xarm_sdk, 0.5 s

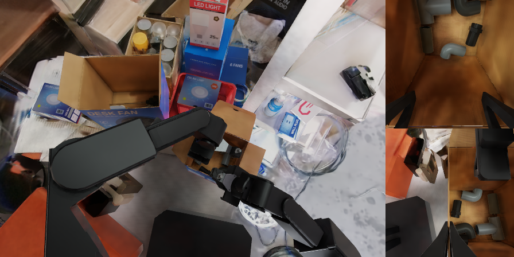R 389 22 306, 16 61 -77, 96 -26 -1, 2. L 490 78 300, -2 10 -100, -97 25 4, 82. Camera 349 86 976, 27 5 -96, 17 -99 0
right.set_servo_cartesian([388.9, 21.7, 306.0, -179.1, -39.3, 74.1])
right.set_gripper_position(15)
left.set_servo_cartesian([489.9, 78.4, 300.0, 177.5, 5.1, -105.0])
left.set_gripper_position(693)

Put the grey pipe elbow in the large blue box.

right.set_servo_cartesian([389.0, 21.5, 306.0, -179.1, -39.3, 74.1])
right.set_gripper_position(0)
left.set_servo_cartesian([479.4, 79.0, 250.1, 173.4, 10.1, -106.1])
left.set_gripper_position(701)
